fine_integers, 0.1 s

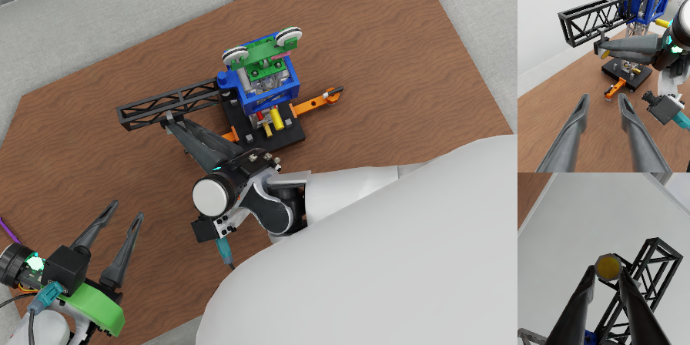R 335 49 151, 91 41 -9, -17 56 81, 21. L 270 141 183, 59 -76 -26, -79 -61 0, 26. Camera 151 45 817, 15 -8 -99, -45 -89 0
33454,4857,15104,4566,17135,10244,2091,27045,14085,18305,19242,-9425,14785,2626

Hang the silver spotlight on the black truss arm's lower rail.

33396,4874,15017,4551,17155,10246,3424,27039,14095,18293,19246,-9428,14798,2600
